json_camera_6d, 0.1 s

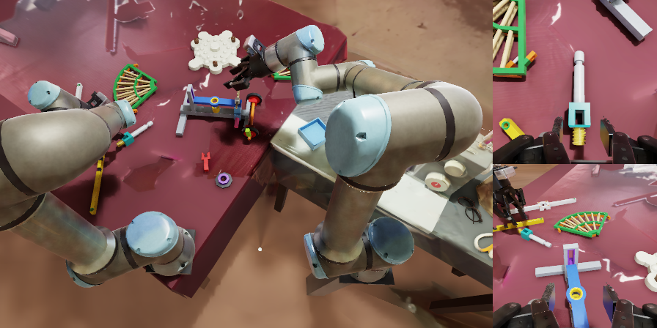R -52 -282 994, -73 13 67, 26 -86 45, 56. L -462 -113 1077, 22 21 95, 73 61 -30, 45. Camera 975, -1 -47 -88
{"right": {"position": [-0.052, -0.282, 0.994], "rotation": [-0.629, -0.501, -0.595, 0.259, -0.856, 0.447], "gripper": 0.056}, "left": {"position": [-0.462, -0.113, 1.077], "rotation": [0.644, -0.765, 0.023, 0.734, 0.608, -0.303], "gripper": 0.045}}

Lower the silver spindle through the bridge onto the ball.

{"right": {"position": [-0.052, -0.282, 0.994], "rotation": [-0.629, -0.501, -0.595, 0.259, -0.856, 0.447], "gripper": 0.056}, "left": {"position": [-0.459, -0.109, 1.092], "rotation": [0.643, -0.765, 0.024, 0.734, 0.607, -0.305], "gripper": 0.045}}
